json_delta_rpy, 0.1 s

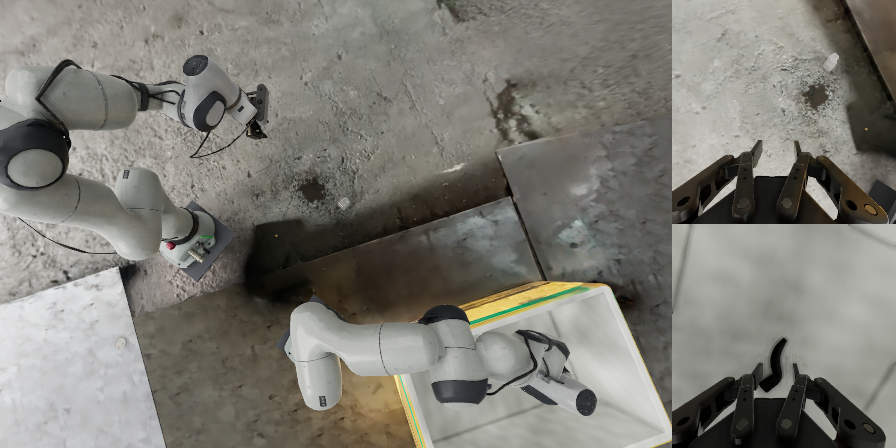R 320 -957 85, 0 0 -100, -24 -97 0, 51. L 450 291 277, 15 -21 -97, -82 -58 0, 54. Camera 199 -219 1274, 13 9 -99, 60 -80 0

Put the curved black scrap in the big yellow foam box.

{"right": {"position": {"x": 0.6, "y": -0.3, "z": 27.3}, "grip": 0.57}, "left": {"grip": 0.61}}
